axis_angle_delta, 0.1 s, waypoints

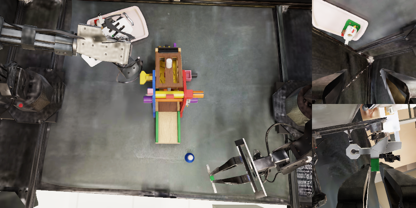R -244 -134 173, -34 87 -35, -94 -29 18, 10. L 140 224 220, 52 50 -69, -74 67 -8, 62. Camera -225 26 863, 25 2 -97, 5 -100 0

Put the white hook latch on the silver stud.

right position: 1.6 0.7 -0.2; rotation: 0.62 -0.37 -0.69 2.1; gripper: 0.0
left position: 0.8 0.2 0.4; rotation: -0.65 -0.19 0.74 4.5; gripper: 6.3
